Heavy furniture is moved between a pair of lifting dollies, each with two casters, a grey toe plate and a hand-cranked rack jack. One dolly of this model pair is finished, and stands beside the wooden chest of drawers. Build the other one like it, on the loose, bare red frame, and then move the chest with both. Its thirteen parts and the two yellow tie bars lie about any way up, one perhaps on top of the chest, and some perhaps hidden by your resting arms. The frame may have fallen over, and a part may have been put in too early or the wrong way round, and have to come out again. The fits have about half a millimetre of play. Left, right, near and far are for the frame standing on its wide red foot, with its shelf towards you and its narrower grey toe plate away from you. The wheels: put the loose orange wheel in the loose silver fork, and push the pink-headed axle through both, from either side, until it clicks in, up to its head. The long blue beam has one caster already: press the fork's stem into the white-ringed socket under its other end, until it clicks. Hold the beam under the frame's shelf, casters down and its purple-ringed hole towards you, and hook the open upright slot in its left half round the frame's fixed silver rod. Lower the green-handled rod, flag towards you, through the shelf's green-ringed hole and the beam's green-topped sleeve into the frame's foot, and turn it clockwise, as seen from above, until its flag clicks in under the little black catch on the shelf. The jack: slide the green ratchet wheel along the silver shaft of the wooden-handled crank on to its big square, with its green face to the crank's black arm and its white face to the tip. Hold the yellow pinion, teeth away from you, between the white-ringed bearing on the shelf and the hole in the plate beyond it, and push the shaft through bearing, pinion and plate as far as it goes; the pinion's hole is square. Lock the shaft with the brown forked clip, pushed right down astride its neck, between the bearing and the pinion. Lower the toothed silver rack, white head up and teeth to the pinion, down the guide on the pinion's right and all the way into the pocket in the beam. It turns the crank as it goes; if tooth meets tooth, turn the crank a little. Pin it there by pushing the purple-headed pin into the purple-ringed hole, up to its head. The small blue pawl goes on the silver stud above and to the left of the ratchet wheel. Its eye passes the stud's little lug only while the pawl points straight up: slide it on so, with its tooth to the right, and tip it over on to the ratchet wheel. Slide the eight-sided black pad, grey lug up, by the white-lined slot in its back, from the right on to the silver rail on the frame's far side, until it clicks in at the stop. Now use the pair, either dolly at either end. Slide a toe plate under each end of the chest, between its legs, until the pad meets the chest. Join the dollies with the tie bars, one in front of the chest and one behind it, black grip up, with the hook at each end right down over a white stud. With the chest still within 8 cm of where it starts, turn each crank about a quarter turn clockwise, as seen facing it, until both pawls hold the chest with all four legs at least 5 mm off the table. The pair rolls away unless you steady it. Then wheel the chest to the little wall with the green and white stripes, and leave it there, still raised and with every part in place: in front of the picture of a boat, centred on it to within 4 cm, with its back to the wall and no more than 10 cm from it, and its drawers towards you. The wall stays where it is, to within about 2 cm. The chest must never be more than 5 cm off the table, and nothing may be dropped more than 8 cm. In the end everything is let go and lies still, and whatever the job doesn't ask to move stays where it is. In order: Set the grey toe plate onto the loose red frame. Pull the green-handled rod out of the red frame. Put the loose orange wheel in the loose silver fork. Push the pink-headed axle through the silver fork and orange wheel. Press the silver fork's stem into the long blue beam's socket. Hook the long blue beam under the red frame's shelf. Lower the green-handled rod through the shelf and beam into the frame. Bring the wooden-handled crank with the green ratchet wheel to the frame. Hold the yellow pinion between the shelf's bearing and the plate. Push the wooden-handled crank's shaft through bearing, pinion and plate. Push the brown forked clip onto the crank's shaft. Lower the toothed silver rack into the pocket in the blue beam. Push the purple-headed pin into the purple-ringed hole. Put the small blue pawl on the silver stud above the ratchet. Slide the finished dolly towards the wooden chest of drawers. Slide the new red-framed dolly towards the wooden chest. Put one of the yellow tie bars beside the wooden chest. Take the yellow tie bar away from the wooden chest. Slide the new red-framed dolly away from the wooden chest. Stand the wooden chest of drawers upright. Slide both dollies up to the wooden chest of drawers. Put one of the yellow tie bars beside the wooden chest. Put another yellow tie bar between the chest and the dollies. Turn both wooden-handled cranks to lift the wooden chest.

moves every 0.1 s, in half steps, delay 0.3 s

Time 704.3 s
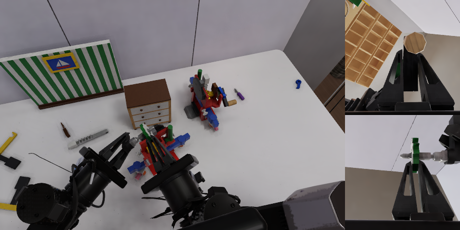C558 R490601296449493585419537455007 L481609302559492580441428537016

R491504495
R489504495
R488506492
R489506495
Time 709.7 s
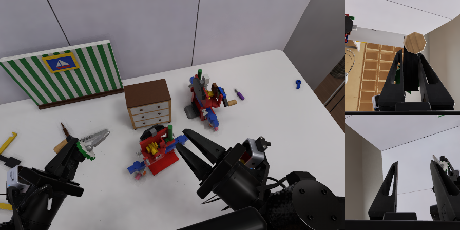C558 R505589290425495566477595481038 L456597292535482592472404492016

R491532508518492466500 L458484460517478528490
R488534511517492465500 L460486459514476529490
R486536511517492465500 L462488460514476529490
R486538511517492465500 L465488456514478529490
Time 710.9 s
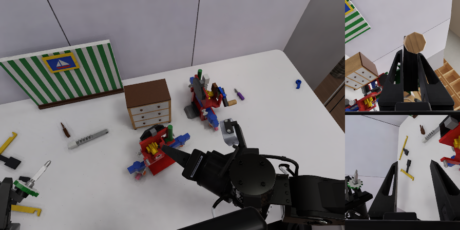C558 R499611295423533555550585519038 L435591272505469595546416471016

R485536523513492462500 L480502463505476531490
R487532523515492463500 L491504466505482531490
R487530523515492465500 L483506466505476531490
R490526526515494465500 L493506469502482528490
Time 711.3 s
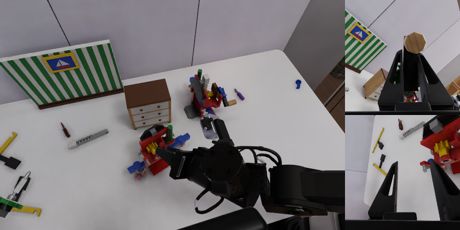C558 R496618298430547554568567531038 L432591265497466594568430477016

R490522526517494463500 L486502471504482530490
R492512519511496478500 L491500481503490518490
R495506509502500494500 L494502492501496504490
R501500504
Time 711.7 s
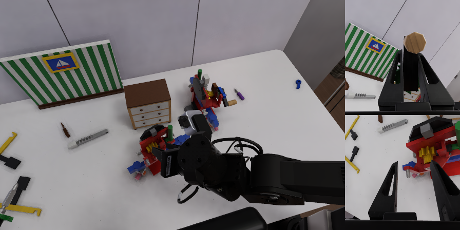C558 R495623302439557556580544542038 L428592260491463592585449488016

R501496502
R501496502
R501496504
R501496502
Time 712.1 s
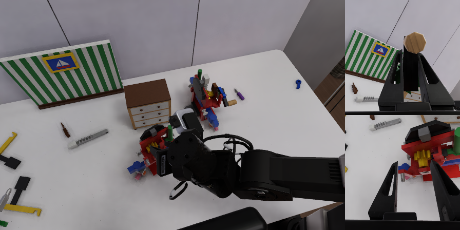C558 R494625303441558556581540543038 L428592259490462592586451489016

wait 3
R499502510508496486500 L506488508502498509490
R501504519515492471500 L512474516501496519490
R497504524518492466500 L520466531500494529490
R495508524519492464500 L526458539500494535490
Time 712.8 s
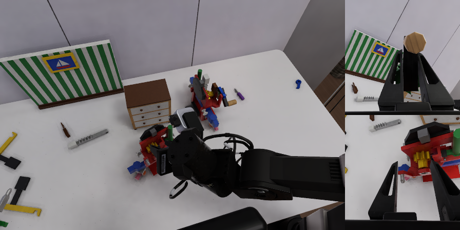C558 R494624303442559556581537545038 L428592258490461592587453490016

R494508519517492463500 L529464542499494537490
R493508517517492463500 L527470537499494539490
R493506510511494478500 L525476535499496539490
R493508502502498492500 L520478531499494537490
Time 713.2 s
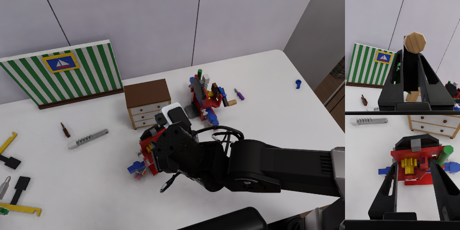C558 R495624308454564561584510553038 L432586264495460591597475495016

R496506499 L521484529497494537490
L523488528497496539490
L526490526499496539490
L524492524499496539490
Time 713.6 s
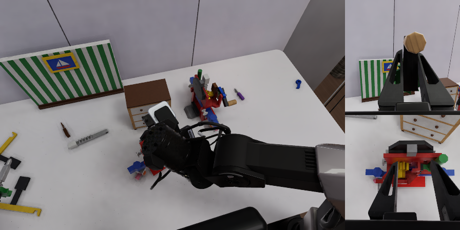C558 R494625309459565563584500555038 L436581269502459591600502498016

L527498523497498539490
L525498520497498537490
L525500520497498537490
L526502518497498539490
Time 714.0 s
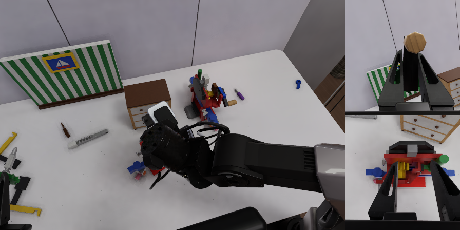C558 R494625309459565563584500555038 L441580273511462592595530501016

L526506518497498539490
L525506516497498537490
L526510516496498536490
L527510514495498538490
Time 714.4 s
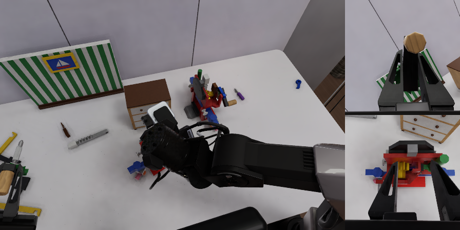C558 R494625309459566563584500555038 L445581276518468593583555503016

L529512515495496538490
L528514512495496538490
L531518513493498538490
L530518513493498538490
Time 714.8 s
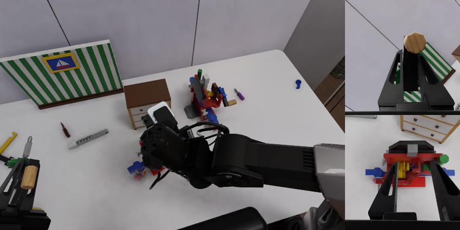C558 R494625309459565563584500555038 L450583279522476595565576504016

L532520512493498538490
L532522512493498538490
L535526510493498538490
L535528510491496537490
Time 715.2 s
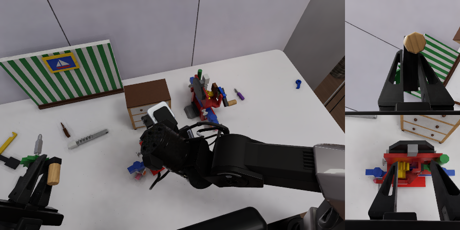C558 R494625309459565563584500555038 L455587281525487596541591502016

L537530509491496537490
L539530509491498537490
L541536510489498538490
L541538510489496538490
